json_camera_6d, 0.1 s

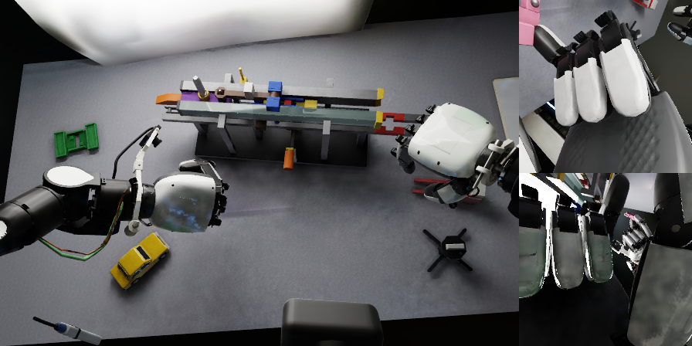R 249 8 689, -49 61 62, 63 74 -23, 29, tips 48 101 69, 50 47 74, 23 76 8, 36 74 -7, 49 74 -22. L -106 25 761, 6 19 98, 98 18 -9, 15, tips 27 -99 62, 26 -57 65, 13 -81 2, 28 -79 -10, 44 -78 -23. Camera 852, -11 -29 -95
{"right": {"position": [0.249, 0.008, 0.689], "rotation": [0.605, -0.277, 0.746, 0.629, 0.742, -0.234], "gripper": 0.029, "thumb": [0.048, 0.101, 0.069], "index": [0.050, 0.047, 0.074], "middle": [0.023, 0.076, 0.008], "ring": [0.036, 0.074, -0.007], "little": [0.049, 0.074, -0.022]}, "left": {"position": [-0.106, 0.025, 0.761], "rotation": [0.193, -0.965, 0.175, 0.979, 0.179, -0.095], "gripper": 0.015, "thumb": [0.027, -0.099, 0.062], "index": [0.026, -0.057, 0.065], "middle": [0.013, -0.081, 0.002], "ring": [0.028, -0.079, -0.010], "little": [0.044, -0.078, -0.023]}}

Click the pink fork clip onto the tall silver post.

{"right": {"position": [0.249, 0.008, 0.689], "rotation": [0.604, -0.278, 0.747, 0.630, 0.740, -0.234], "gripper": 0.035, "thumb": [0.048, 0.100, 0.069], "index": [0.050, 0.047, 0.074], "middle": [0.023, 0.076, 0.008], "ring": [0.036, 0.074, -0.007], "little": [0.049, 0.074, -0.022]}, "left": {"position": [-0.106, -0.008, 0.757], "rotation": [0.137, -0.981, 0.139, 0.988, 0.125, -0.090], "gripper": 0.000, "thumb": [0.027, -0.099, 0.062], "index": [0.026, -0.056, 0.065], "middle": [0.013, -0.081, 0.003], "ring": [0.028, -0.079, -0.010], "little": [0.044, -0.078, -0.023]}}
